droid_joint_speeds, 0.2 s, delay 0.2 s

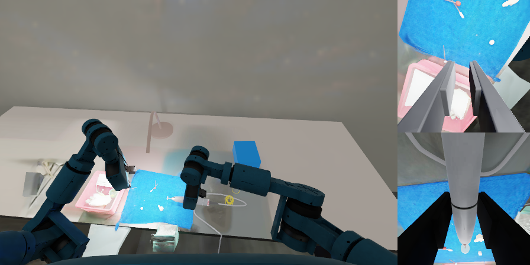R joints 148 -110 12 57 53 -84 -9, 434 38 43, 3 14 -99, -99 14 -1, 26. L joints -116 -91 125 -106 -20 124 25, 467 284 114, 2 -5 -100, -94 -35 0, 15. Torso joints 317. Base. Camera 61 -1 770, 73 0 -69, 0 -100 -1

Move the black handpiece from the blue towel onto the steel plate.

[0.03, 0.02, -0.05, 0.01, 0.04, 0.02, 0.01, 1.00, 0.00, 0.00, 0.00, 0.00, 0.00, 0.00, 0.00, 0.81, 0.000, 0.000, 0.000, 0.00]
